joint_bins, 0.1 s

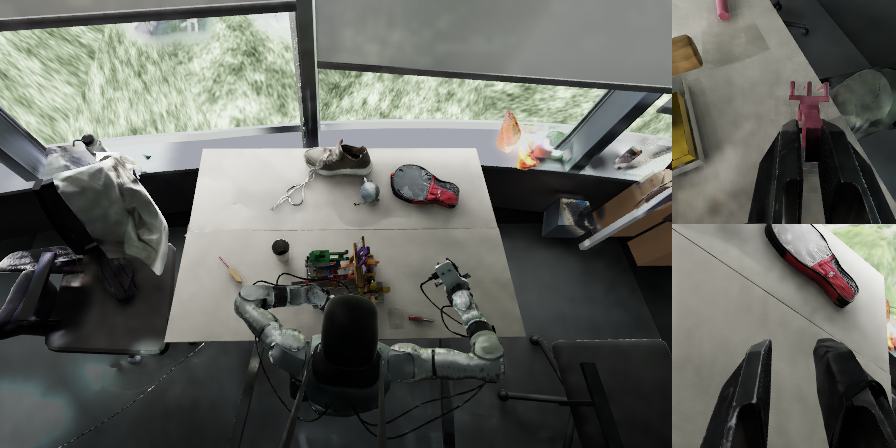R joints -33 -111 62 -11 68 -22 -2, 313 -290 158, 89 17 -42, 38 -79 48, 23. L joints -66 59 -90 -22 -42 0 -30, 137 -27 55, -27 -80 -53, -94 33 -1, 9. Camera -92 37 1154, 46 1 -89, 7 -100 2

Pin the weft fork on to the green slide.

128 128 128 128 128 128 128 71 109 137 136 121 107 146 123 0
